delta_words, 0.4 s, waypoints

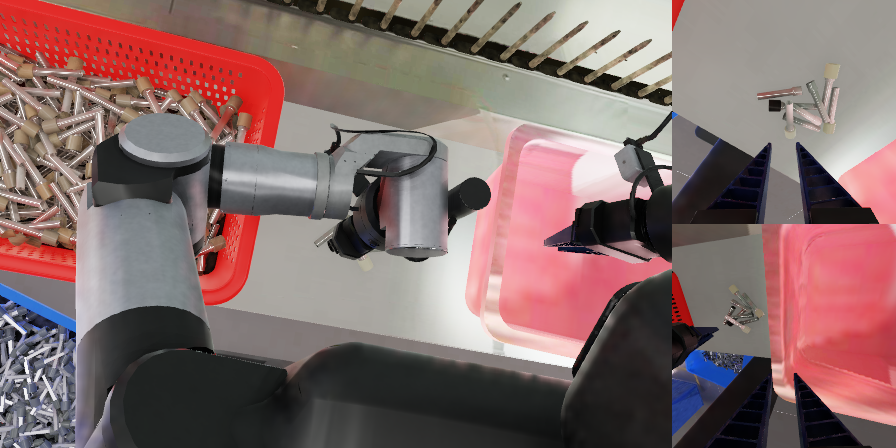R 455 700 89, -26 97 5, 95 26 -18, 26. L 218 852 111, 1 100 1, 86 -1 52, 29. Camera 966, 20 97 15, 98 -21 0

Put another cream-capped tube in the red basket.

R right 0 open 1 L right 19 down 27 near 8 ccw 3 open 1
